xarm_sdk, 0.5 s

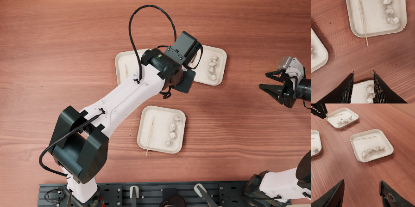R 316 -288 170, 47 69 -55, 82 -57 -2, 44. L 340 -37 138, 26 -24 -93, -45 -89 10, 28. Camera 19 28 894, 31 1 -95, -2 -100 -2
right.set_servo_cartesian([315.6, -288.1, 170.3, -178.3, -56.8, 53.9])
right.set_gripper_position(409)
left.set_servo_cartesian([339.9, -36.6, 138.3, 173.8, -20.0, -24.5])
left.set_gripper_position(259)

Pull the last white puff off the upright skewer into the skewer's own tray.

right.set_servo_cartesian([315.5, -287.9, 170.1, -178.3, -56.9, 54.0])
right.set_gripper_position(412)
left.set_servo_cartesian([339.7, -30.6, 146.4, 175.0, -21.5, -25.7])
left.set_gripper_position(257)
